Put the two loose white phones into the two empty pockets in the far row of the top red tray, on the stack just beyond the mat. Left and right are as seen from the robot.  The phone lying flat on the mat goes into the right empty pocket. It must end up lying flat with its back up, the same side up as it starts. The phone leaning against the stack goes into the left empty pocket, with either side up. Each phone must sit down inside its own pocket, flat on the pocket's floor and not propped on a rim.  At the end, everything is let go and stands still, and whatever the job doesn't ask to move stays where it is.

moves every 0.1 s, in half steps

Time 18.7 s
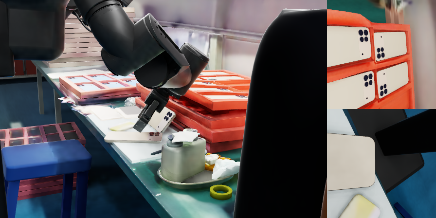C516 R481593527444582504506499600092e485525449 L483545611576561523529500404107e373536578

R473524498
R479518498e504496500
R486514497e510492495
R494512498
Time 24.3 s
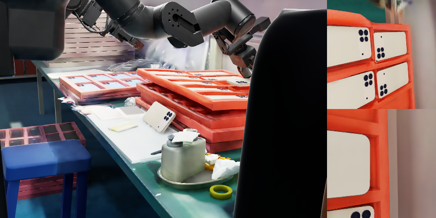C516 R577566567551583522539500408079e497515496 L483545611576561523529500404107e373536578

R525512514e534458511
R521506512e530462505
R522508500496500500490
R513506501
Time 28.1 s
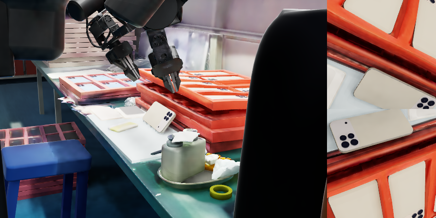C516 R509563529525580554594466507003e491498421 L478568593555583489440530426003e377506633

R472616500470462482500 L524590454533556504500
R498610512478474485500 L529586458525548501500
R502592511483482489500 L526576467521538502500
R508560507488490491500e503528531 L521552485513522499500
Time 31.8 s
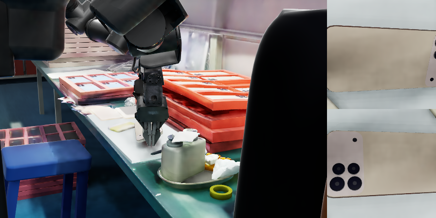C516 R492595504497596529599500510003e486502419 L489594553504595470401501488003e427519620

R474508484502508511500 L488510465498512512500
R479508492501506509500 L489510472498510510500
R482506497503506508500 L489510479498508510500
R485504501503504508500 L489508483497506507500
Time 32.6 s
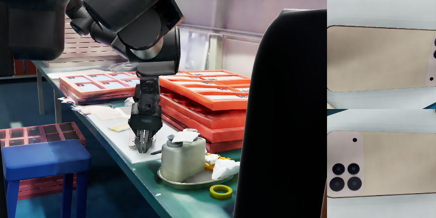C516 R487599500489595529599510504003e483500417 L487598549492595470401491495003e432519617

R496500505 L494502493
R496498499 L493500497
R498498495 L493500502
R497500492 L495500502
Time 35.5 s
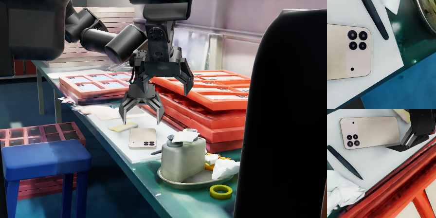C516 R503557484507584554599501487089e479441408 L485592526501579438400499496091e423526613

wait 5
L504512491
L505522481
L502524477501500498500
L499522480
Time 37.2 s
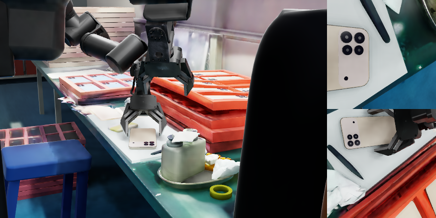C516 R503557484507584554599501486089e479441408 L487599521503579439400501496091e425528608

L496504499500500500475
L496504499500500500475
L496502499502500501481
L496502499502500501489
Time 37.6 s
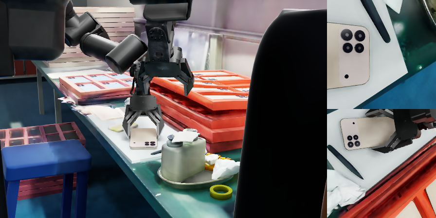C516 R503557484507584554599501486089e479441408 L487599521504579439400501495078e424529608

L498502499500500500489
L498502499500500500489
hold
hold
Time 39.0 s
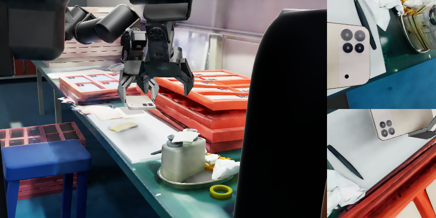C516 R503557484507584554599501486089e479441408 L484571532514576436403499478078e415524619

L529380574491454495490
L546410576492446493490
L557434574492442493490
L562462571493438495490
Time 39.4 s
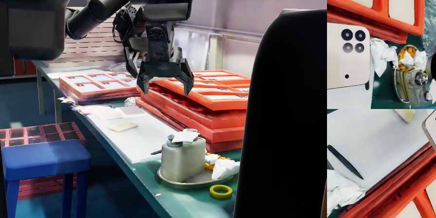C516 R503557484507584554599501486089e479441408 L493557547540573444419500442079e406527617

L568472567493440495490
L572486564493440495490
L578492565495440496490
L582500564496440499490
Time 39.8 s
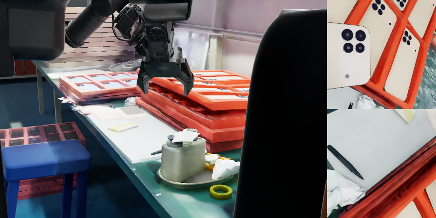C516 R503557484507584554599501486089e479441408 L508555560561571465451500413079e407535601

L591500565497440497490
L601504565498440499490
L608508564499440504490
L620508562498442506490
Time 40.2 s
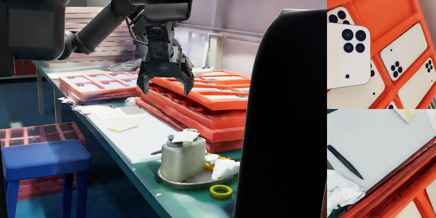C516 R503557484507584554599501486089e479441408 L527558573569572494491500400079e420538583

L626510557497446507490
L636512570496446509490e622440552
L646514576496442511490e633420560
L633512571498448512490e625412553
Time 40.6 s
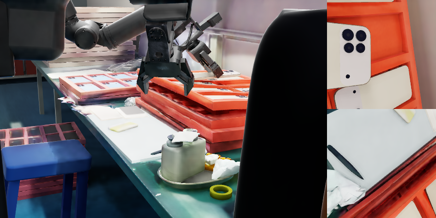C516 R503557484507584554599501486089e479441408 L551563583563577514524498403079e439529587

L606510558500460511490e606410541
L570500536500478504490
L543494523501488503490
L522492509500494500490
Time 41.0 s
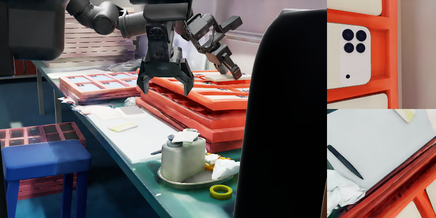C516 R503557484507584554599501486089e479441408 L562565589556580523539500408079e452517591

L511490504
L507490503
L506490502
L506490502
L507490503
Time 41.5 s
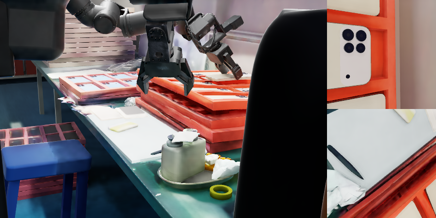C516 R503557484507584554599501486089e479441408 L563565589555580524539500408079e453516591

L506492502
L504494501
hold
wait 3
L519508507497500501490
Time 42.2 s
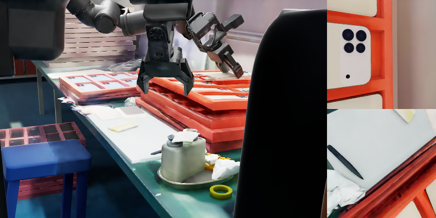C516 R503557484507584554599501486089e479441408 L564564590556579523540499408079e454515592

L532514512
L531512519500500504490
L525510514
L522508515
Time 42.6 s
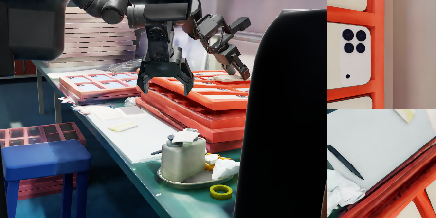C516 R503557484507584554599501486089e479441408 L570567592555581522540498408079e460507593

L516510513503500503490
L509506510
L505504510
L504510506
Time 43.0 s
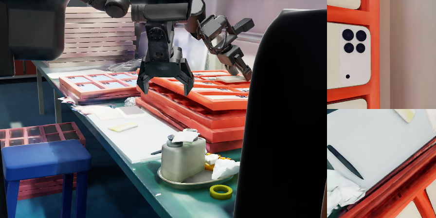C516 R503557484507584554599501486089e479441408 L572568593554581522540499408079e464501593

L502516505
L505512508
L503512508
L502506511
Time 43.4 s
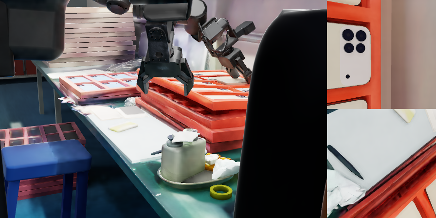C516 R503557484507584554599501486089e479441408 L573570593554581522540499408079e466498593

L499504508
L500502506
L499502504
L499502504
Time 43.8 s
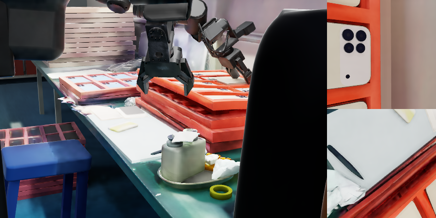C516 R503557484507584554599501486089e479441408 L574570593554581523540499408079e466497593

L499502504
L499502504
hold
hold
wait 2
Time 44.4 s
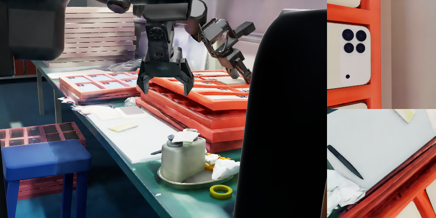C516 R503557484507584554599501486089e479441408 L573570594554581523540500408079e466497593

L500500500499500502514
L500500500499500502511
L502498501500500500508
L499504497
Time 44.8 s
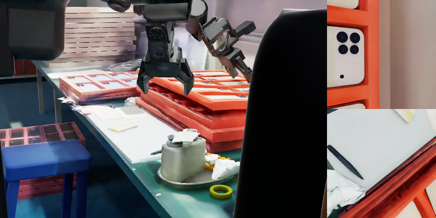C516 R503557484507584554599501486089e479441408 L574570594554581523540500408088e466496593

L497504497
L496504499
hold
L496484500
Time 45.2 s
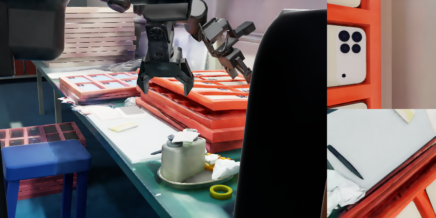C516 R503557484507584554599501486089e479441408 L573570594553582523540499408088e465496595

L492464499501502498500
L453444488504516489500
L414438477505528482500
L381442469504536478500e371550639
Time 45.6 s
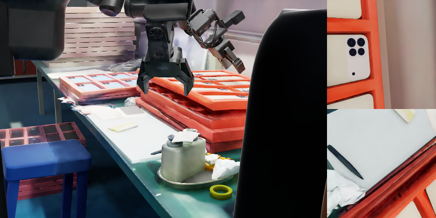C516 R503557484507584554599501486089e479441408 L563559592562576519529500404088e454501612

L373440463505540476500e366536619
L388452467504534480500
L409462473500528483500
L442474484500518489500
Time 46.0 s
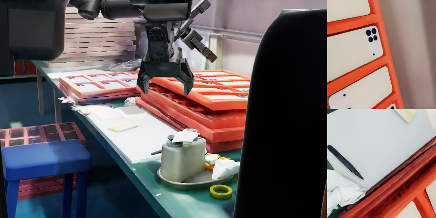C516 R503557484507584554599501486089e479441408 L544550587575566506508500400088e434504629

L461486491500510494500
L483492493500506496500
L493500497
hold
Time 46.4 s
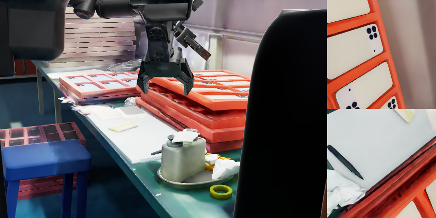C516 R503557484507584554599501486089e479441408 L541548587576564504504500400088e429504632

L497502497
L497502497
hold
hold
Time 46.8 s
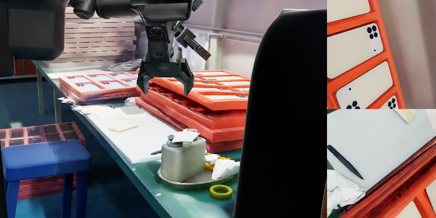C516 R503557484507584554599501486089e479441408 L540548587577564503504500400088e429504632

hold
hold
hold
hold
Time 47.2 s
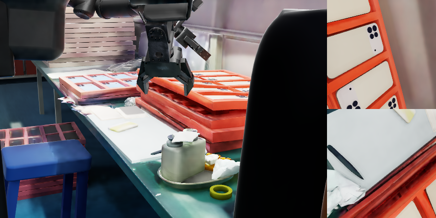C516 R503557484507584554599501486089e479441408 L540548586576564503504500400088e429504632

hold
hold
hold
hold
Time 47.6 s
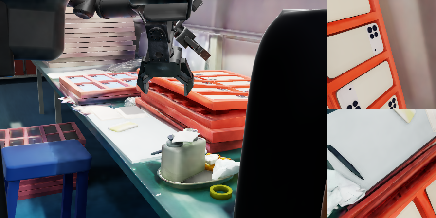C516 R503557484507584554599501486089e479441408 L540548586576564503504500400088e429504632

done
